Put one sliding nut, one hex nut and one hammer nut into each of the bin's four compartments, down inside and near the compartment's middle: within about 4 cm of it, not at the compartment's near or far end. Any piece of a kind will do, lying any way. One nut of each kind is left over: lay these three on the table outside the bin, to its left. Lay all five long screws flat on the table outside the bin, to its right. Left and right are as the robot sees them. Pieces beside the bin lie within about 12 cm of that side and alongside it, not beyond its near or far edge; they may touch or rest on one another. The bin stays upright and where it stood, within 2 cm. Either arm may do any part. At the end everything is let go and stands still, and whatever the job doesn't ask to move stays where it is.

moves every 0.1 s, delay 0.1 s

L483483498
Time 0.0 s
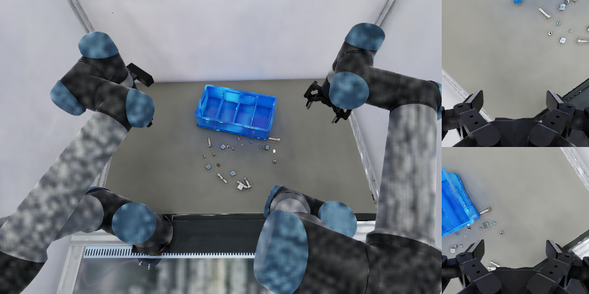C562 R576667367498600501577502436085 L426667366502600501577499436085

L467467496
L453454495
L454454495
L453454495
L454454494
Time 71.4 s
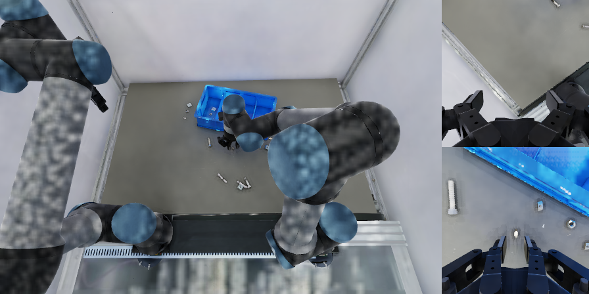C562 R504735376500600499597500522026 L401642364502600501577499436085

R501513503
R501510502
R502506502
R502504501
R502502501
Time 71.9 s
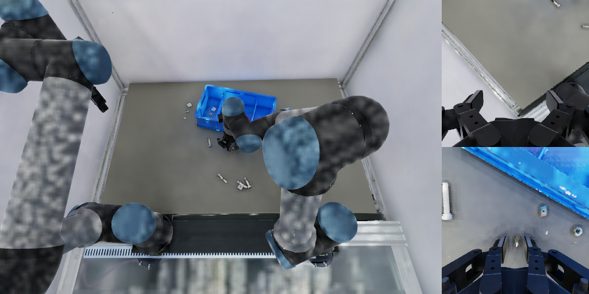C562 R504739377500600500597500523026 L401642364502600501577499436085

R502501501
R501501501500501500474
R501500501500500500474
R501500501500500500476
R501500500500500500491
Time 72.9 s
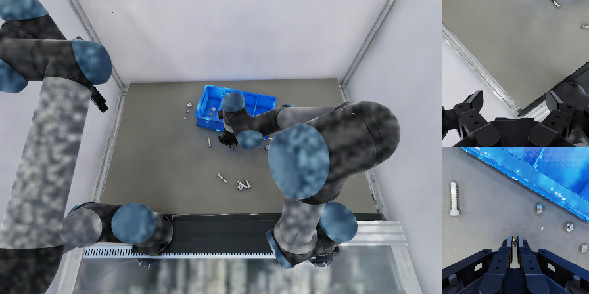C562 R504731377500600499596500528007 L401642364502600501577499436085

R480456540501476501494
R474464551501477501494
R473465550500476500494
R474465550500476500494
R473465550500476500494
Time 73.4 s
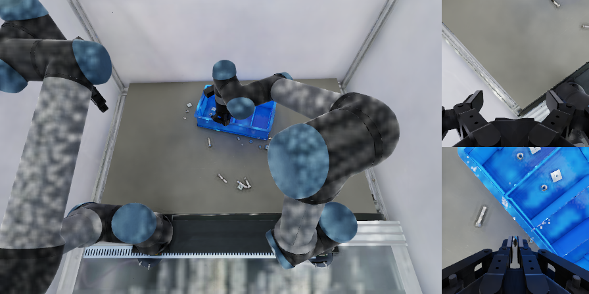C562 R495711398500600500578500563006 L401642364502600501577499436085

R473465549500476500494
R473466550500477500494
R482478531500485500494
R490490513500493500494
R497499498
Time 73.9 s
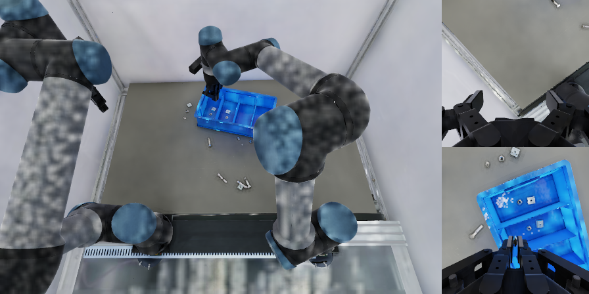C562 R486699415500600499558500582006 L401642364502600501577499436085

R497499498
R497499498
R497499498
R498498499
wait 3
R494520511500497500494
R484569531500490500494
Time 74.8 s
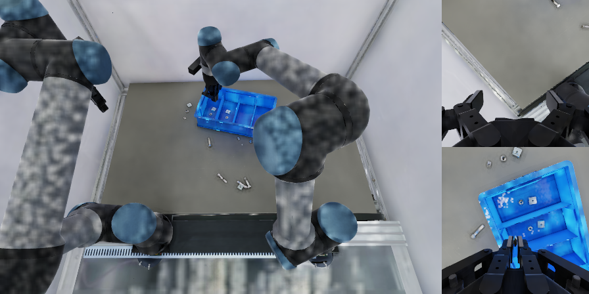C562 R486700415500600499557500582006 L401642364502600501577499436085

R477617545500483500494
R481614538500484500494
R491566519500491500494
R498520505
hold
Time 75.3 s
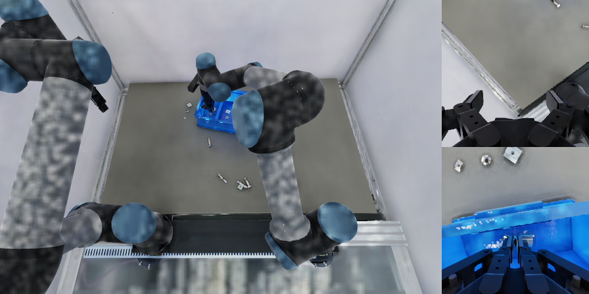C562 R479735428500600500542500591006 L401642364502600501577499436085

hold
hold
R500501500500500500514
R500501500500500500509
R500490500500500500509
R500479499
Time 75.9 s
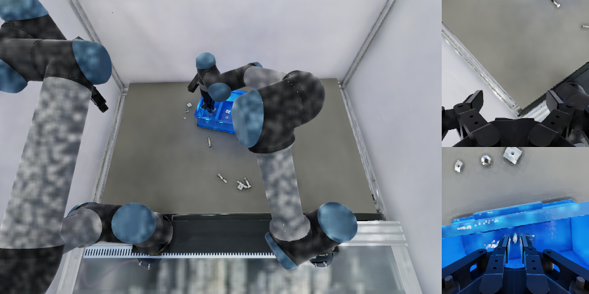C562 R479735428500600500542500591015 L401642364502600501577499436085

R504458497501500501519
R507446495501500503520
R523445483502500504517
R538455474502500504506
R550462466502500503500
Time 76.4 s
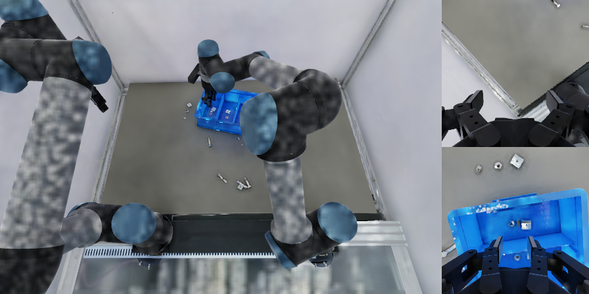C562 R485716422497600501541500591035 L401642364502600501577499436085

R550461468502500504500
R549461467502501504500
R549462467502501504500
R550463467502501503500
R550463467501500503500
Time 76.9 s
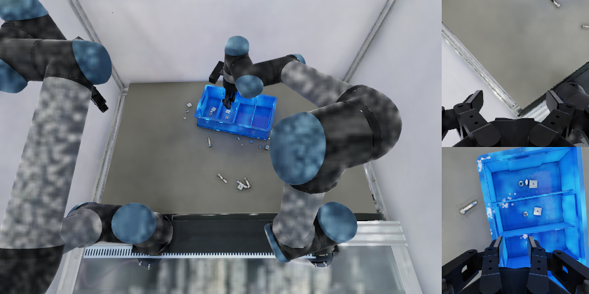C562 R506700407492600504541500591035 L401642364502600501577499436085

R550463466501500504500
R549463466501500504500
R550464465502501504500
R549463466502501503500
R550464465502501504500
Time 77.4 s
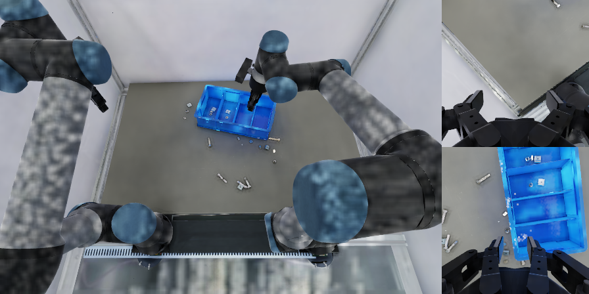C562 R525685393487599506540500592035 L401642364502600501577499436085

R549464465502501504500
R549465465501501504500
R549464465501501503500
R532477478
R515489490
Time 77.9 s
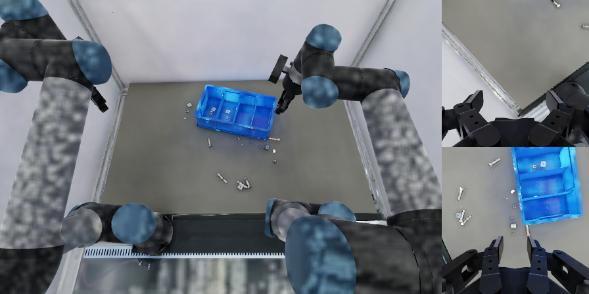C562 R546669378482598508541500591035 L401642364502600501577499436085

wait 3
R502504502
R502517507
R503537513
R503556517
R503571516
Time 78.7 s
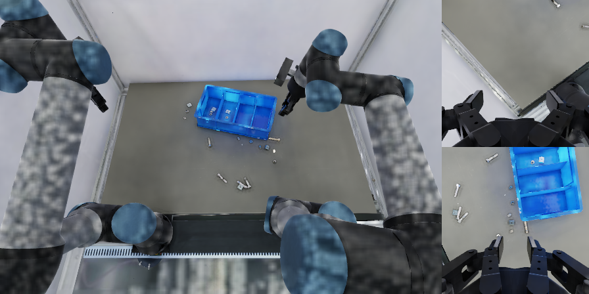C562 R548676380481598508541500591035 L401642364502600501577499436085

R502580511
R501585504
R499583495
R498579488
R497569482
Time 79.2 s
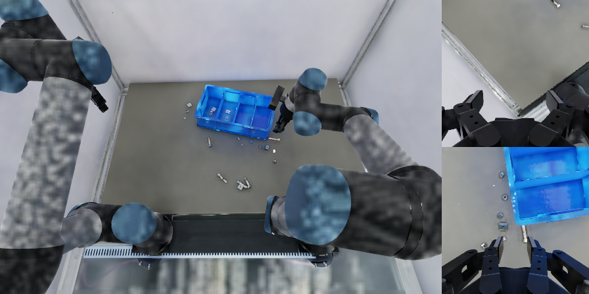C562 R549714382481598508541500591035 L401642364502600501577499436085

R496556480
R496541481
R498525486
R499512493
R499504498
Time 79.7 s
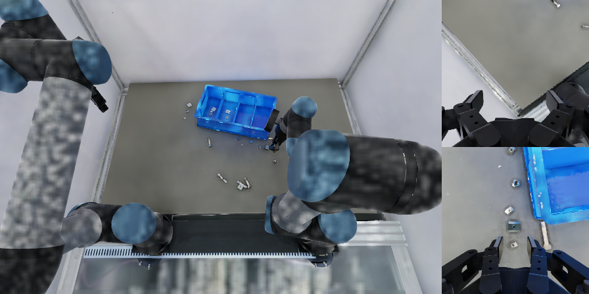C562 R548731376481598508541500591035 L401642364502600501577499436085

hold
hold
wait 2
R496503501
R492506503
R488508505
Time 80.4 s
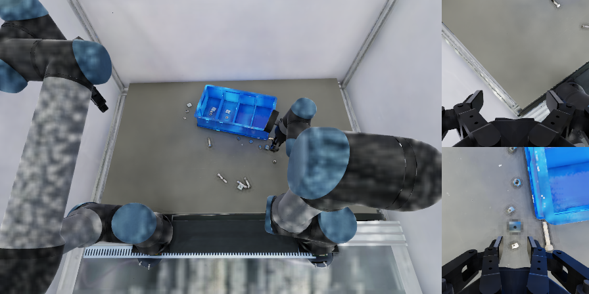C562 R547732376481598508541500591035 L401642364502600501577499436085

R488507506
R491510504
R494513503
R497513501
R498510501
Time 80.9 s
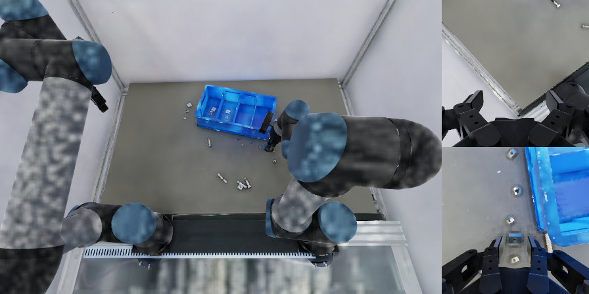C562 R543737377481598508541500591035 L401642364502600501577499436085

R499506499
R499504499
hold
R499500499
R499500499500500500466
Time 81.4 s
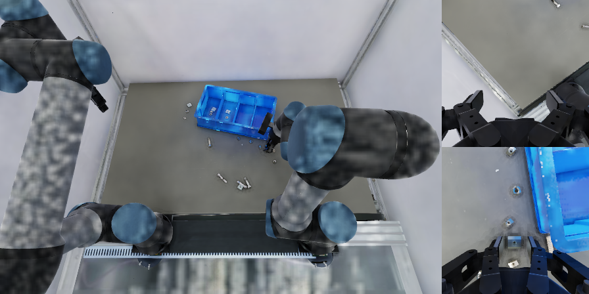C562 R543739378481598508541500591035 L401642364502600501577499436085

R500499499500500500466
R500499500500500500468
R500499499500500500480
R504482496500500500480
R508464491500500500480
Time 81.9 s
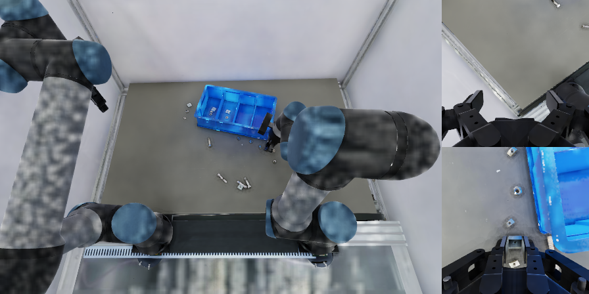C562 R543738377481598508541501591021 L401642364502600501577499436085

R512444489499500497490
R513439489498500495490
R506443513498501492490
R498450535498501492490
R491456552497501492490
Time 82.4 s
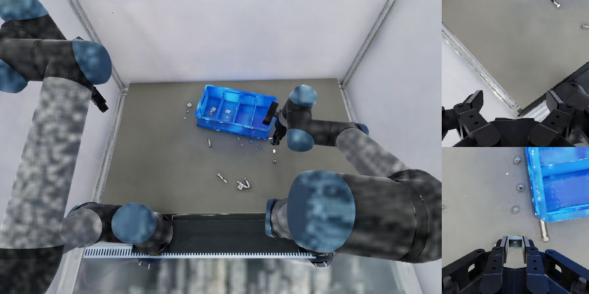C562 R546716376488599505542500591021 L401642364502600501577499436085

R492457551496500493490
R491457551496500493490
R491457551497500492490
R494472532498500495490
R497488514
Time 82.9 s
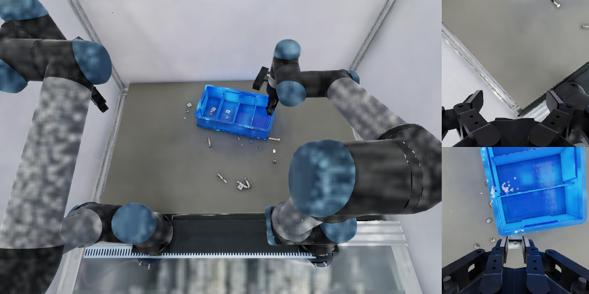C562 R542695400500600500542500591021 L401642364502600501577499436085

R500500499
hold
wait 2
R500508506
R498530519
R495560534
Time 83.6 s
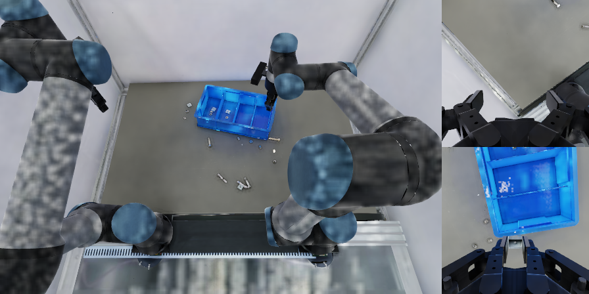C562 R542699402500600500542500591021 L401642364502600501577499436085

R493584541
R492594537
R493588526
R494563514
R497531505
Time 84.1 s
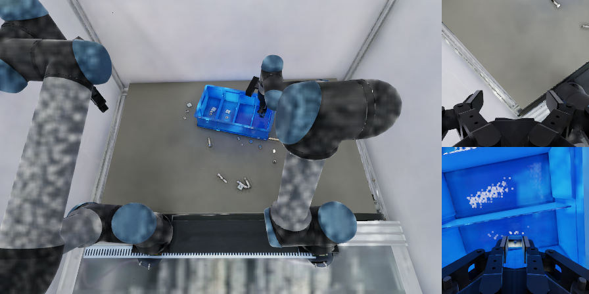C562 R539735417500600500542500591021 L401642364502600501577499436085

R498509500
R499502499
R499501499
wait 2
R499501499500500500514
R499500499500500500507
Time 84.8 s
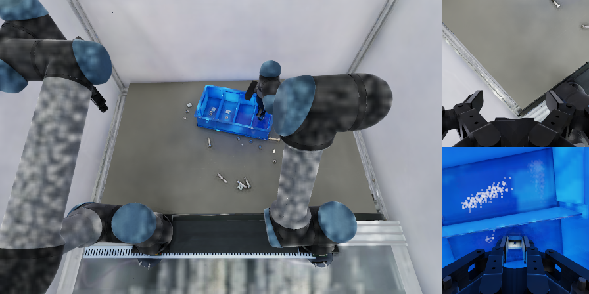C562 R539737417500600500542500591021 L401642364502600501577499436085

R500489500500500500507
R500479500
R500461501500500500540
R500452501500500500540
R502448494501505500540
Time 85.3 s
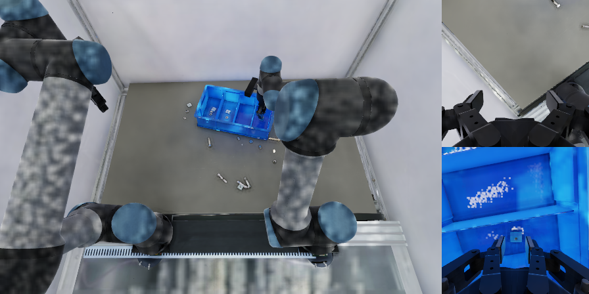C562 R539729417500600499542501591036 L401642364502600501577499436085

R504453486501510500540
R507461472501514500532
R510466464500514500520
R509480472500510500509
R506490489500505500500
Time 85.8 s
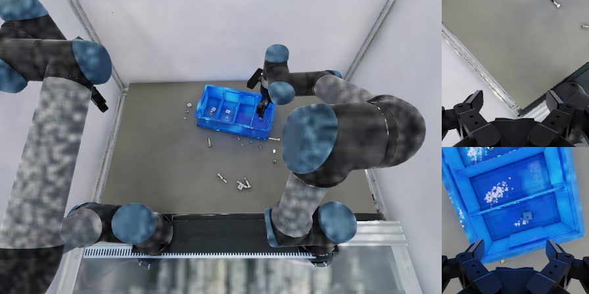C562 R540711407500600499555500584085 L401642364502600501577499436085

R503498501
R503499501
R503499501
R503499501
R502499501
R502499501
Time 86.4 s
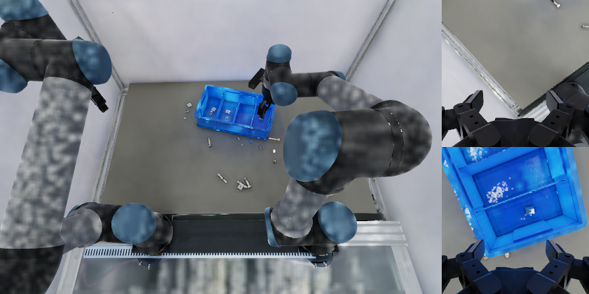C562 R541710405500600499557501582085 L401642364502600501577499436085

R501499500
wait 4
R502502495
R507509482
R514518463
R519528445
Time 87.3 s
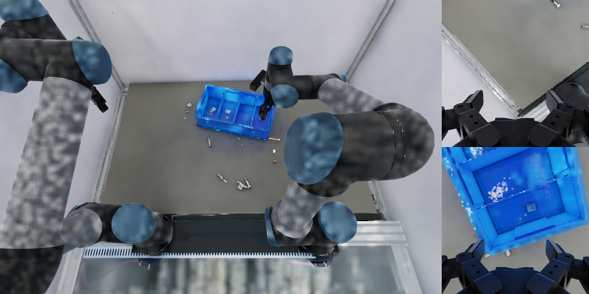C562 R543711402500600499557501582085 L401642364502600501577499436085

R520533432
R519537425
R516537424
R513535430
R508528443
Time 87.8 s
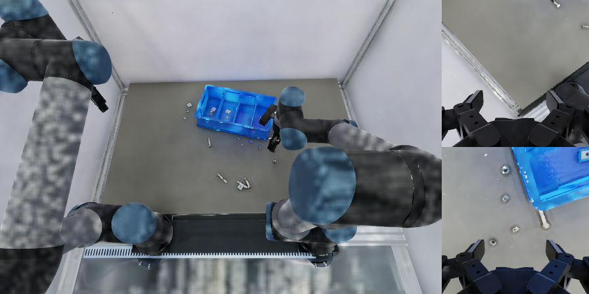C562 R551727371500600499557501582085 L401642364502600501577499436085

R505518462
R502508483
R501502496
hold
hold
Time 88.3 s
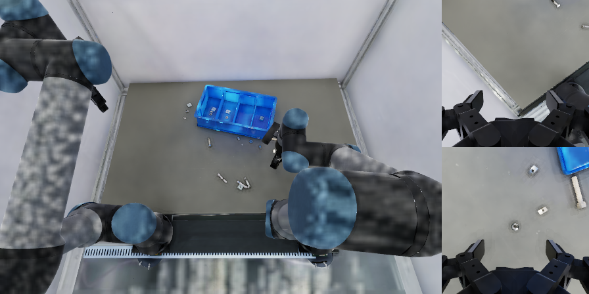C562 R553732358500600500557500582085 L401642364502600501577499436085

hold
R498505501
R496509502
R496510502
R496509501
R496509501
R495509501
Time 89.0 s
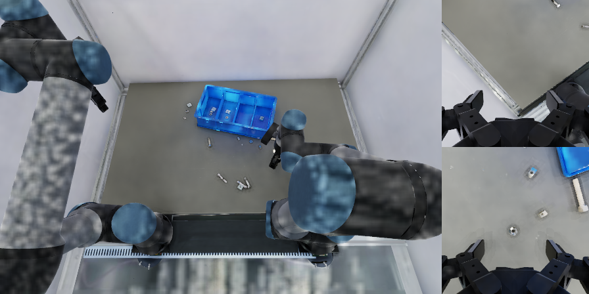C562 R552735359500600500558500582085 L401642364502600501577499436085

R496507500
R496506500
R495506500
R495507500
R495506500
